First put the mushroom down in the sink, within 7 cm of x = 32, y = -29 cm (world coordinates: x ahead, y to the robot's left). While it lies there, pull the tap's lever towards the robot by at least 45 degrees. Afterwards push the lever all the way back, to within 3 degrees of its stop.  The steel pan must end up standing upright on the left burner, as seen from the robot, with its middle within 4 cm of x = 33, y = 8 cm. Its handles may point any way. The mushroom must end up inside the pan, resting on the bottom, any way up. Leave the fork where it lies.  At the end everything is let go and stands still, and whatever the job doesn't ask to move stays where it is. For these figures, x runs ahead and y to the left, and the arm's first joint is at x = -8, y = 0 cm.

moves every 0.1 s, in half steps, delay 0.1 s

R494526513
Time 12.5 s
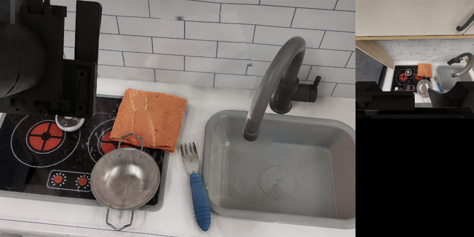C556 R469593324507570571599501489074

R485552524
R484564529
R480584531496500501495
R483590537498502498495
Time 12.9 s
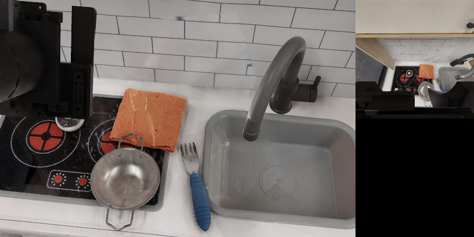C556 R466598326506569572600501491072

R482594541
R487574534
R489570536
R490568540
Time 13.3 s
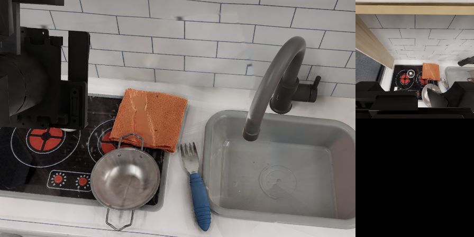C556 R463610331506570571600500492069

R485578539
R484578531498502500500
R487568524498502500495
R491552522502502500495
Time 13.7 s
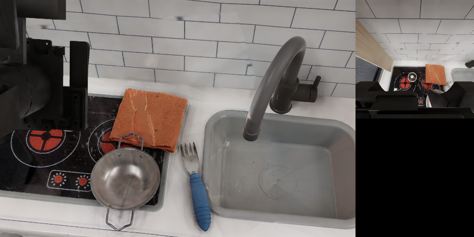C556 R461619336506570572600500492067

R492546517
R494544511
R495544507
R496542503
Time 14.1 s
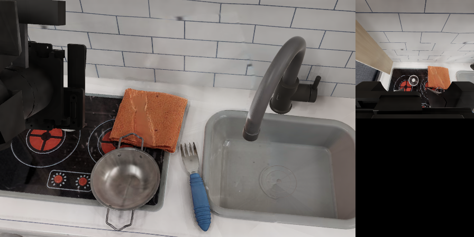C556 R460623340506567574600500492064

R496542501494502499500
R496544499494502499500
R495546497494502499500
R497540494494502499500
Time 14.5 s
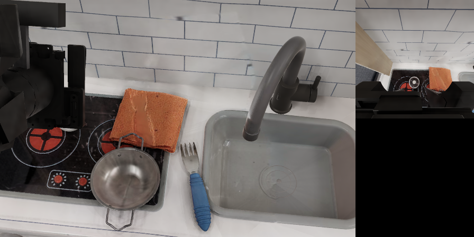C556 R459625342506567574600500492064

R499536492494502499500
R499530490494502499500
R499530490492502499500
R500532488492502499500
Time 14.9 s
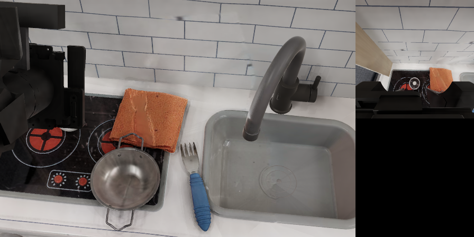C556 R459626342506566575600500492064

R500532486492502501500
R500528488492502501500
R499518492
R500506498
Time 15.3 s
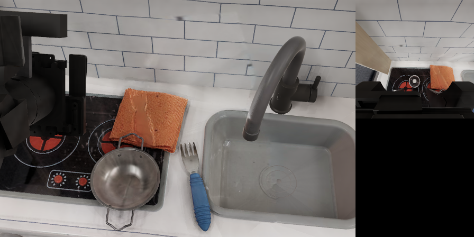C556 R459630341506569572600500491064

hold
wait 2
R500516516
R502530530
R503532534
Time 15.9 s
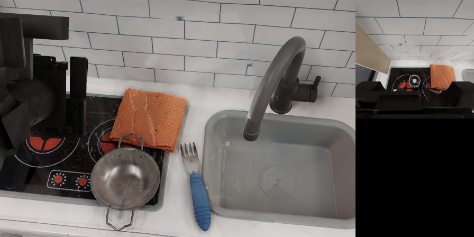C556 R459632341507570572600500491064

R504524538
R502504542510500501500
R501494546514498500500
R500488542512498500500
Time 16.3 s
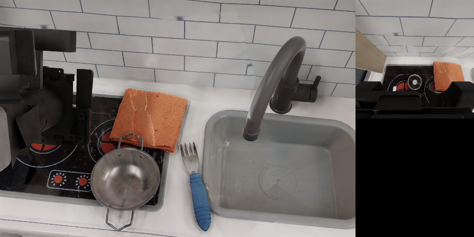C556 R459640343507573568600499491064

R501490536510498501500
R501492534510500501500
R503496532510498501500
R502498530508498499500
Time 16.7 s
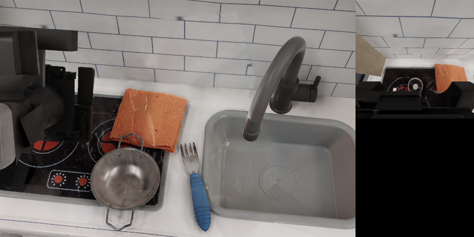C556 R459642345507572570600499491064

R502500528508498499500
R504496526508498499500
R503490524508498499500
R503486522508498499500
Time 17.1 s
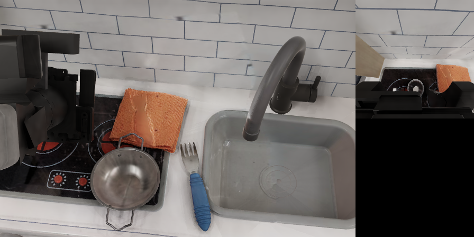C556 R459644346507571570600500491064

R503484520506498499500
R503486518506498499500
R503486518
R504488516
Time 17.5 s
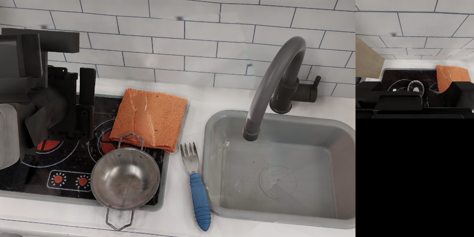C556 R458644347507570571600500491064

R504492512
R503496506
hold
hold
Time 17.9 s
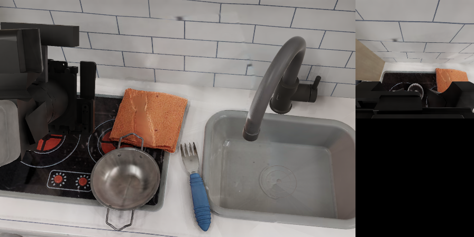C556 R459642349507569572600499491064

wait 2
R500500500500502500482
R500500500500500502482
R500500500500500502483
R500498500500500500493
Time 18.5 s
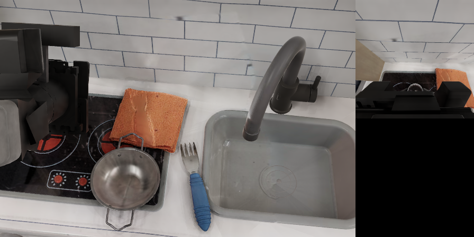C556 R459642349507569572600499491043

R498498498500500500481
R498496498500500500482
R498496498500500500461
R498494498500500500461
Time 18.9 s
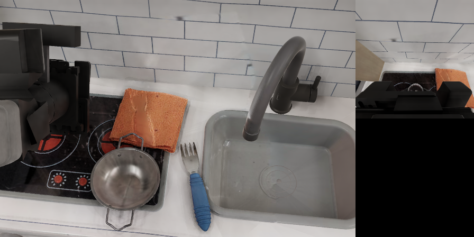C556 R459642349507569572600499491040

R497460494500500500461
R496426488
R514394472
R530370457
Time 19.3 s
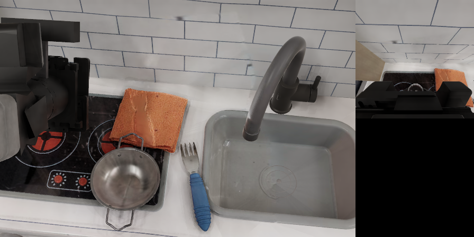C556 R459639349507570572600499491040

R554402444
R569450433
R572494425488498500490
R541522435484494500490
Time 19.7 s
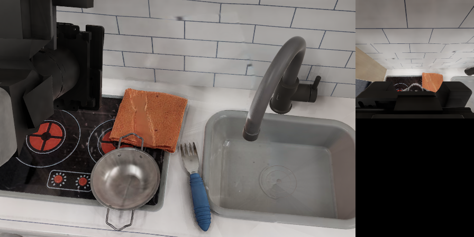C556 R470620345509564576599500488040

R537524434484492502490
R539516438490490501490
R553506432492492501490
R541502446496494501490
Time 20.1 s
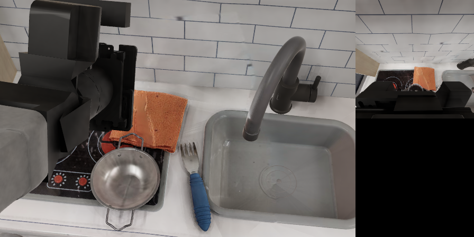C556 R479623338509568573599500488040

R537502448496492501490
R538506444496490501490
R549508436494490503490
R539506446494492501490
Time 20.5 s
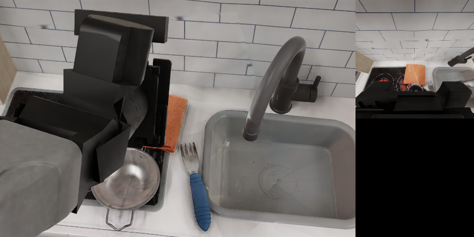C556 R489622332509567573599500487040

R533506451496490501490
R533506451496488503490
R546506445496490503490
R535506452496494503490
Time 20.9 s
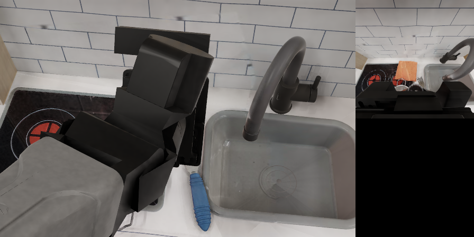C556 R500622326509568573599500487040

R533506461496490503490
R536506467496488503490
R554508466498490502490
R543506474498492502490
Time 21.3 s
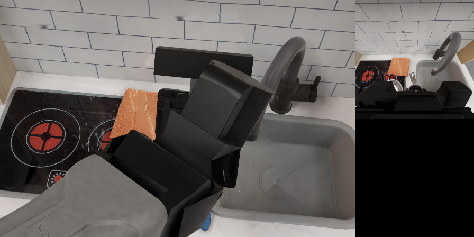C556 R509623320509568573599500487040

R542510480498492502490
R544510483498490502490
R560512483498490502490
R546510483498494502490
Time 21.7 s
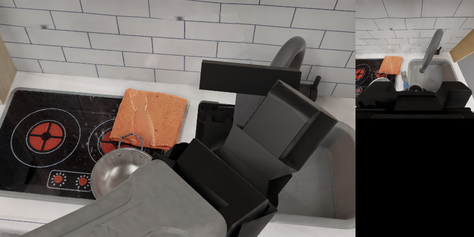C556 R520624317509568573599500488040

R544510485498492502490
R545512491499490504490
R562514493499490504490
R545514489499494504490
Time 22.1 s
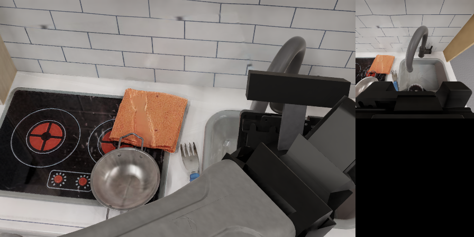C556 R531626316508568573599500489040

R540518494497494505490
R541520502497492505490
R558524512499494504490
R552534527499496504490
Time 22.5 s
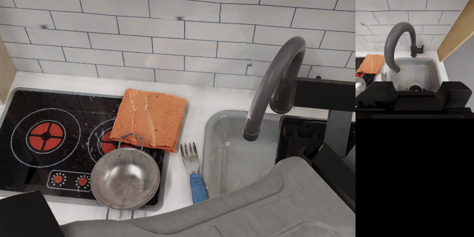C556 R542628316508568573599500489040

R536542541499496504490
R523544557499496504490
R510546569
R503546578
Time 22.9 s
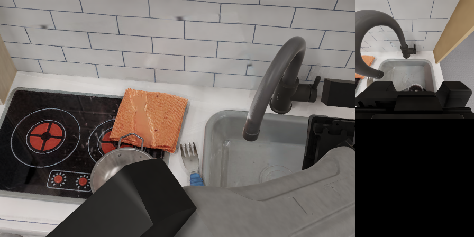C556 R550635321506569572599501490040

R501542573
R504546556
R506550542
R507536523
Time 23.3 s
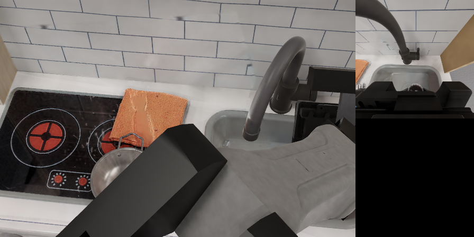C556 R550644332503568573600503493040

R506538515
R506536511
R501540510
R495538505
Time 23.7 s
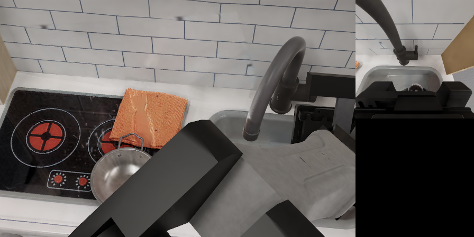C556 R552648334506568573600501491040

R490540501
R488538500
R486538500
R484540498494502503490
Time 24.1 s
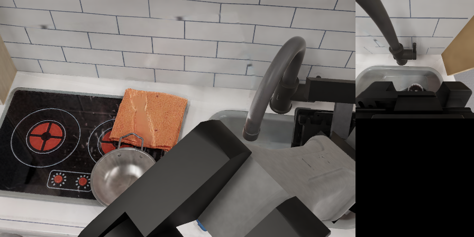C556 R553651335507567574600500491040

R481542497495500505490
R483536496495500505490
R483534496495502505490
R483532496
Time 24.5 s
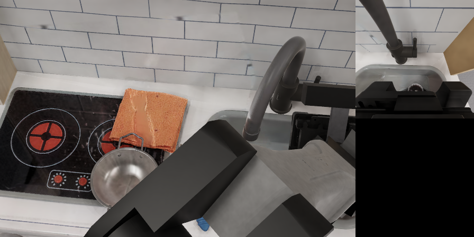C556 R552655335506567574600500491040

R485528496
R483526496
R483524494494500503521
R483524494494500503521
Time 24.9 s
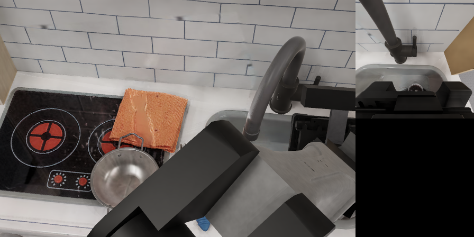C556 R552655335507567574600500491040

R483524494495500505521
R483524494495500505500
R483520494495500505500
R487514496
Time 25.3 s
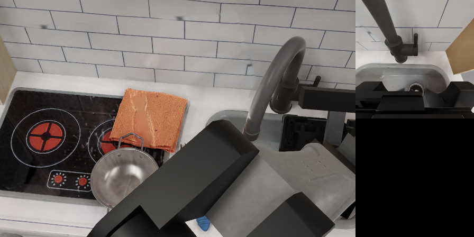C556 R551657335506568573600501491061

R495506497
hold
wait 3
R502472498
R499444496
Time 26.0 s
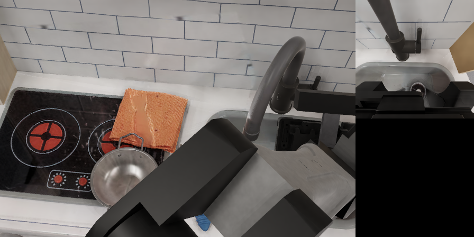C556 R550658335505569573600502491061

R500426498500502502500
R505404505504504499500
R512394514511516504500
R517394518514526512500
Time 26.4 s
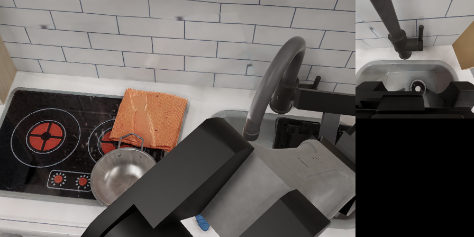C556 R548656333502571570599507490061

R515406518515534522500
R510418515516538528500
R508422513517540530500
R510418513517540530500
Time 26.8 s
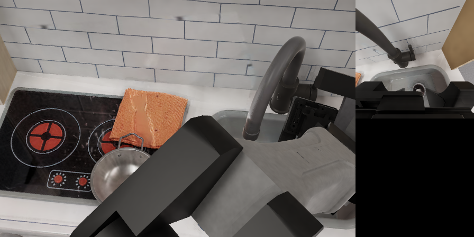C556 R548650336505569572595519475061

R514414516518542530500
R517410520518542528500
R519410521518542528500
R522410523520542527500
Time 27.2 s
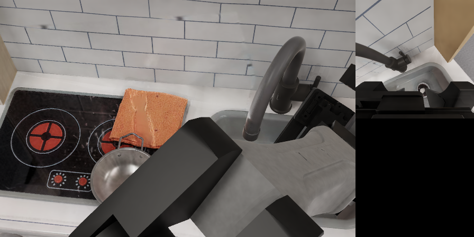C556 R547646337507568573583537458061

R522410525520544527500
R522412525520544527500
R526412528520544525500
R529410532522544523500
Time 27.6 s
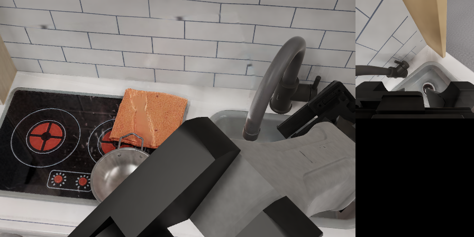C556 R547643339510567574564552444061

R530410536522544523500
R528414536522544523500
R526418539522542523500
R526420541522542523500
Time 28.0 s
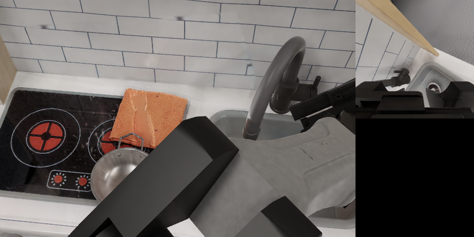C556 R549639342516566573541563434061

R524424543522542523500
R523428545522542525500
R519436546520542525500
R518442542520542527500
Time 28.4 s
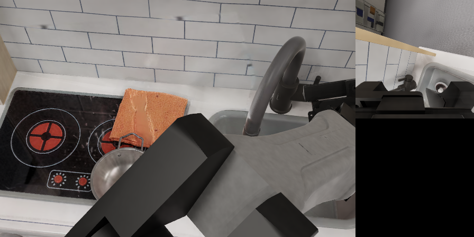C556 R551635346521565573516571432061

R518454540518538526500
R519464536517534522500
R519478534514524512500
R517492530511514504500
